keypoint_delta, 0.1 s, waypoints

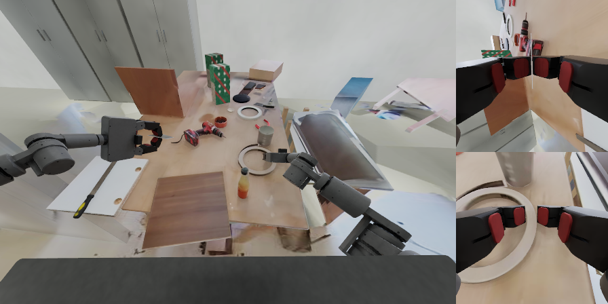R 282 718 671, 3 72 70, 100 1 -6, 9. L -375 541 666, 35 57 74, -25 82 -51, 1. Base. Head 0 46. Camera 737, -1 71 71, 100 1 0

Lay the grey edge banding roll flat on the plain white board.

R505492498510501499493501500 L500500500501495503499503498 B500500501 E500499
